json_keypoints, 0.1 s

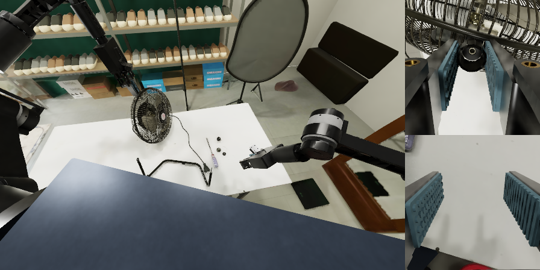R 423 -123 147, 34 20 -92, 68 -73 9, 49. L 568 453 316, 1 -16 -99, -96 -27 3, 21. Base. Head 13 54. Camera 108 13 728, 56 13 -82, 23 -97 0
{"right": {"points": [382.2, -147.0, 257.1, 399.1, -97.7, 143.7, 446.1, -147.8, 149.9]}, "left": {"points": [567.1, 472.7, 434.8, 548.4, 447.7, 317.1, 588.2, 458.7, 315.7]}, "base": [0.0, 0.0, 0.000], "head": [0.231, 0.950]}

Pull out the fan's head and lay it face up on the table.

{"right": {"points": [382.2, -147.0, 257.0, 399.1, -97.6, 143.6, 446.1, -147.6, 149.8]}, "left": {"points": [554.7, 511.7, 423.8, 549.0, 478.0, 308.3, 567.8, 484.8, 307.2]}, "head": [0.231, 0.949]}
